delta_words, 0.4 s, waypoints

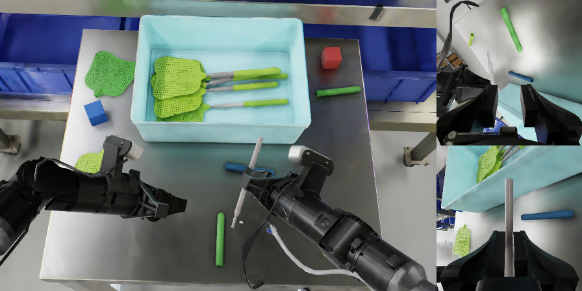R 85 740 279, -47 61 64, 77 64 -5, 8. L -48 724 227, 75 65 13, -63 63 45, 28. Camera 842, 3 91 41, 100 -3 0

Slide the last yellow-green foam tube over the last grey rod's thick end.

R left 32 up 18 near 8 tipaway 2 ccw 4 tipleft 8 close 8 L right 29 up 6 near 6 tipnear 4 ccw 2 tipright 5 close 1
